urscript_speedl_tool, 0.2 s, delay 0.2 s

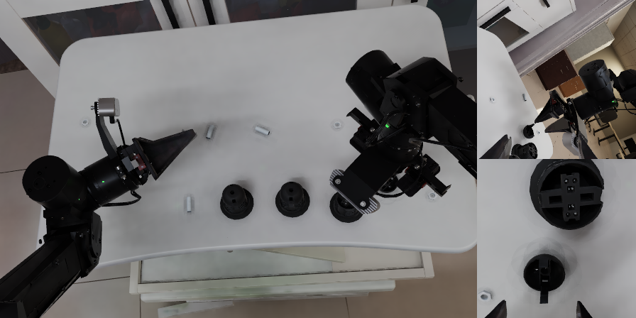R 124 789 323, 1 100 2, -64 -1 77, 47. L -165 671 341, 88 -3 48, 22 -86 -45, 49. Camera 849, -12 90 41, 99 13 0

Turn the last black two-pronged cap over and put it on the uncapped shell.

speedl(in_tool([0.000, 0.009, 0.024, -0.03, -0.03, -0.05]), a=5) # right
rq_move(114) # right
speedl(in_tool([0.000, 0.000, 0.000, 0.00, 0.00, 0.00]), a=5) # left
rq_move(110) # left
